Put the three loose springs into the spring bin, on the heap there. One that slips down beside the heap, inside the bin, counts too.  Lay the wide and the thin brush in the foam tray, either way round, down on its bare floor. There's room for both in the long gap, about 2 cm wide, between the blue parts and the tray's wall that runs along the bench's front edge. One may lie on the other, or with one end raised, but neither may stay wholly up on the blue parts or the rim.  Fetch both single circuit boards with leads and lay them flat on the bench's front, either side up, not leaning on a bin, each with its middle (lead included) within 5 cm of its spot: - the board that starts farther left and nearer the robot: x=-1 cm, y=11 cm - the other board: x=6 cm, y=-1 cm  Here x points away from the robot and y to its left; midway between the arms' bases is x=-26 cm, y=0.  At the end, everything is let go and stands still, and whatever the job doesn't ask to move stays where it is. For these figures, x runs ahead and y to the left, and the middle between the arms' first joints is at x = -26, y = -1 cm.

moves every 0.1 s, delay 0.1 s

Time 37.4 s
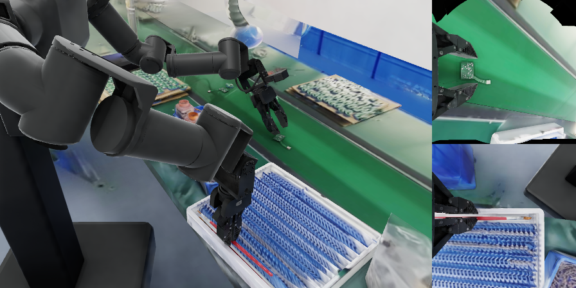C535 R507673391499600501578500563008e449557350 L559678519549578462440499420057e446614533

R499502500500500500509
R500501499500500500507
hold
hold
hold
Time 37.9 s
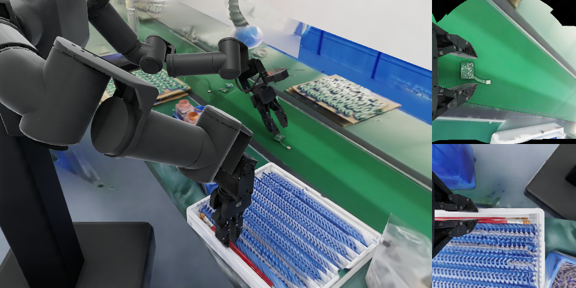C535 R507673391500600501578500563016e448557350 L559678519549578462440499420057e446614533

hold
R494497497501501501500 L500503500
R488493494502503501500 L500506500500501500500
R476483488504508503540 L500511500500502501500
R467475484506511504540 L501513500
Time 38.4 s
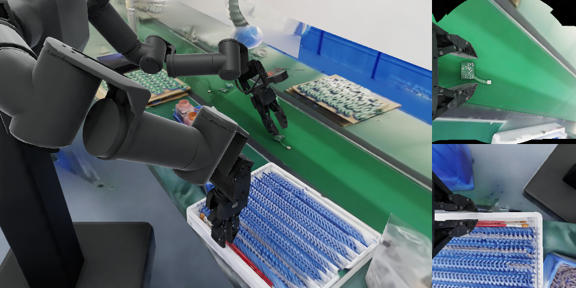C535 R502671389497600503581500559026e441557345 L559680519549579462439499421057e446613534

R460468478509514504540 L501512500
R454465476510516505536 L500511499e502497506
R453465476510517504524 L500507498e501497508
R454465478511516503514 L499505502
R462474482510514503500 L500501500501501500460
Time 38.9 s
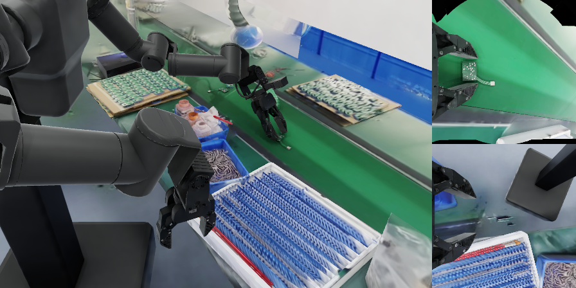C535 R478655377491597521593501537079e413557332 L559685519548579462439499421057e447612535

R472482486508512501500 L500500499500501500460
R484492492505508501500 L501499500500501499460
R492499496503505500500e487499500 L500500500500501500460
R498500500e498496500 L500497499500500500460
R497501500 L500494499500500500460
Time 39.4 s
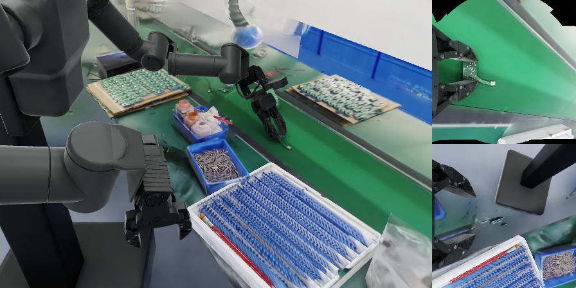C535 R470651372493595529597499524080e395561330 L559684519548579462439499421042e447612536

L500485499e498498510
L499480501e498497512
L500476501
L501474498
L500480499
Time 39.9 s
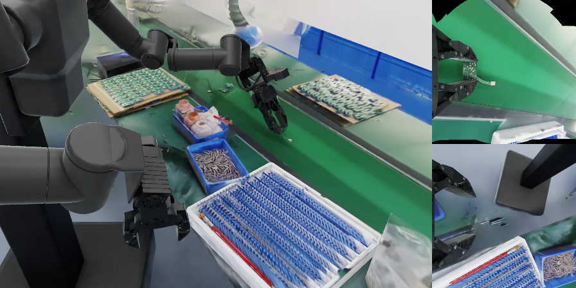C535 R470651373493595529597500524080e395560330 L559674519548579461439499421042e446611539

L501486500
L500493499
L500497499
hold
hold
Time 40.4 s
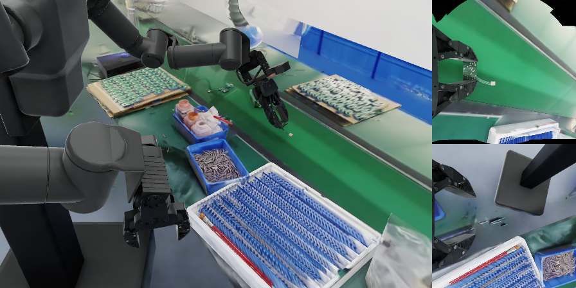C535 R470651373493595530597500524080e395560330 L560671519548579462439499421042e445612540

hold
L495499496499499499490
L490497493498499497490
L479494485496498494490
L470492478494496492490
L458490470492495489490
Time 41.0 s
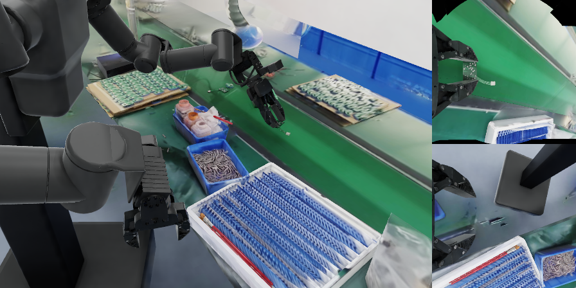C535 R470651373493595530597500524080e395560330 L553667514556573460441501419042e433618539

L451488466491495487490
L447488465490495487490e421526485
L447487465490494487490e421516485
L447488466492494488490
L446489464492495490490
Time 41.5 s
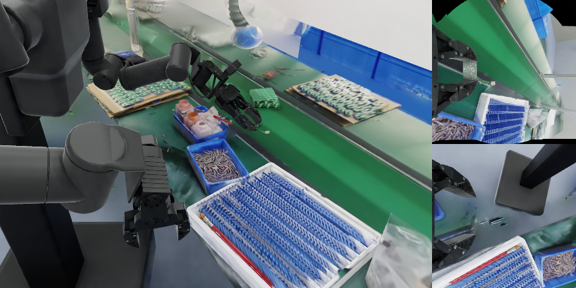C535 R470651373493595530597500524080e395560330 L529659496575550457450501414043e400629532

L446493465495494496490
L446497464498494502490e449490496
L446498461501495508490e467491502
L445501461504496512490
L447498459504496514490
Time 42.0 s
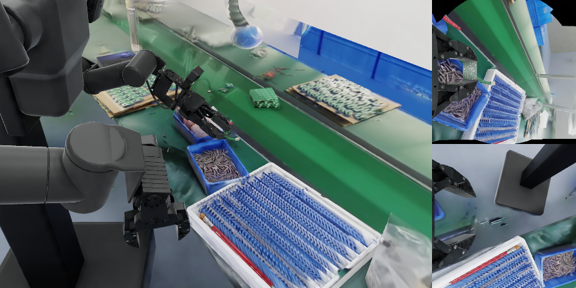C535 R470651373493595530597500524080e395560330 L503658480577554466460500408043e377627524

L448498458504495515490e499501473
L451498459505495515490e503501468
L453499460504496514490
L464506467503496511490
L472516477503497509490
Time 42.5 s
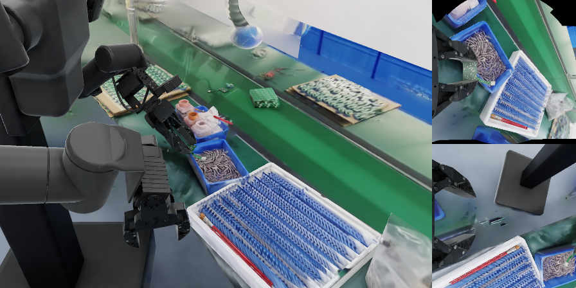C535 R470651373493595530597500524080e395560330 L477659462563575478469498405042e375627514

L484531490503496506490
L493539495501496503490
L494543499501498502490e499500526
L495541499501498501490e504501528
L499532503
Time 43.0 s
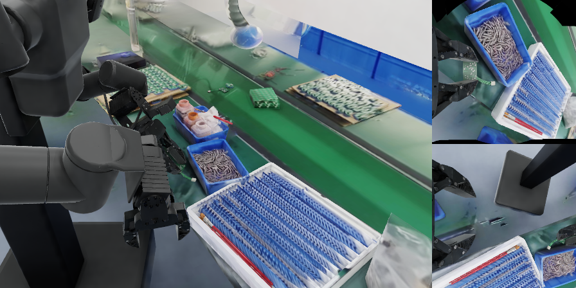C535 R470651373493595530597500524080e395560330 L473677459560579484475499403042e375627519

L499524500
L500513500
L500507500
L501502499499500500514e510502512
L501502500500500500513e512502514
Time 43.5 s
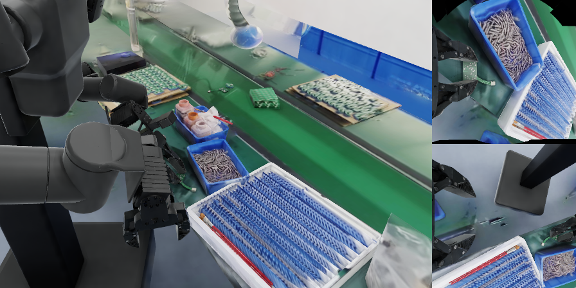C535 R470651373493595530597500524080e395560330 L472683458559579484475498403043e377628524

L503501502501500499511
L501500500500500500505
hold
hold
hold
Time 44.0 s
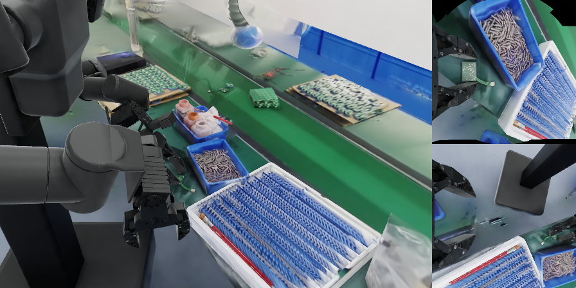C535 R470651373493595530597500524080e395560330 L473684459559579484475499403054e379628526

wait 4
L500497499
L500493499498500501500
L498488504496499504500
L495485510494498507500e501500504
L490484521492495511500e496498503
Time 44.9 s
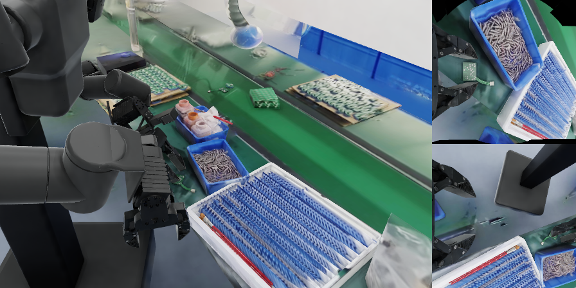C535 R470651373493595530597500524080e395560330 L471680460554582480476492403054e378628524

L488486532491493513500
L484490540492490516480
L479495546493488518480
L479497549499488519485e507502498
L478501551504491520495e527491595
